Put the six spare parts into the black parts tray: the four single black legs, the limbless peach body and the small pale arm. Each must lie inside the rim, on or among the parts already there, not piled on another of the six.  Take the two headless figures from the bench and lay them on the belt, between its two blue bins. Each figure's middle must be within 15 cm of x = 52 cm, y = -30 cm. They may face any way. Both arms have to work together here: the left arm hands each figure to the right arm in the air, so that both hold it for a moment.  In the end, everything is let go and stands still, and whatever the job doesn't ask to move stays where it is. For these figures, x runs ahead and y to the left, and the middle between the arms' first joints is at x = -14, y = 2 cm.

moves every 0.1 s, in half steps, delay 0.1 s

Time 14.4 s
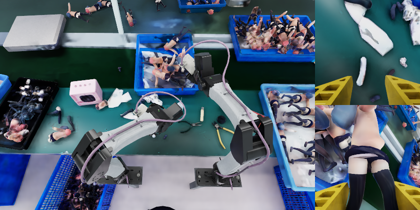C562 R552671396509558581563434540053 L498697327466584543570492571040

R634542585492564521490 L514568468525526548500
R627548592494562519490 L489544494520512534500
R618556594496558520490 L474528509515504525500
R599576599497550518490 L471508515513500519500
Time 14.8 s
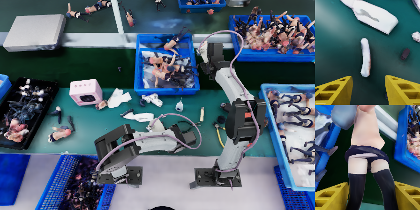C562 R575678413529564572579442519053 L503710319458572555580502560040

R584594600497544516490 L473500513509502516500
R556608597498534512490 L474498509507502516500
R537614591500526510490 L472498507505502517500
R522610565501518506490 L473496505503502517500
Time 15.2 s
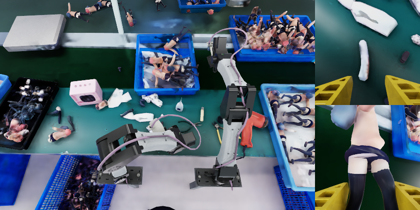C562 R590693431538566564586449502053 L503711320458571557580500560040

R511602547501514504490 L473496505503502517500
R507586526502510502490 L475496503501502516500
R504566519504508501490 L480498500499502514500
R503542515506506499490 L486498499500502512500
